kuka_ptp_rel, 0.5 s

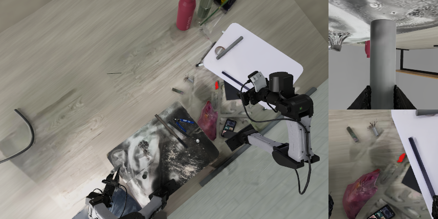R joints -14 78 98 -83 -6 -13, 280 -363 571, 46 -1 -89, -1 -100 0, 94. L joints 53 113 70 -66 60 -69, 292 453 359, 59 -66 -47, 74 67 -2, 20. Camera 374 56 1330, 6 -4 -100, -56 -83 0

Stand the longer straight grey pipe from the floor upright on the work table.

L: PTP_REL {A1 -0.19, A2 1.50, A3 -1.23, A4 2.31, A5 0.50, A6 0.49}
L: GRIP(0.0)
